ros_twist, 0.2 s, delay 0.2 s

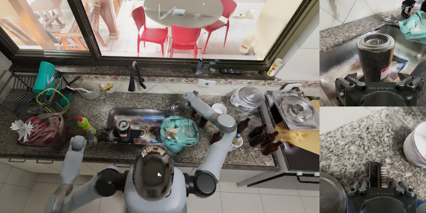R 646 -307 21, 20 -38 -90, -57 -80 21, 41. L 389 337 68, 54 -61 -59, -72 -69 6, 101. Camera -121 -31 1287, 53 3 -85, 5 -100 -1

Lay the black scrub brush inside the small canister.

right_twist: {linear: {x: 0.060, y: -0.088, z: 0.171}, angular: {x: 0.10, y: -0.04, z: 0.04}}
right_gripper: {position: 0.021}
left_twist: {linear: {x: 0.000, y: 0.000, z: 0.000}, angular: {x: 0.00, y: 0.00, z: 0.00}}
left_gripper: {position: 0.102}
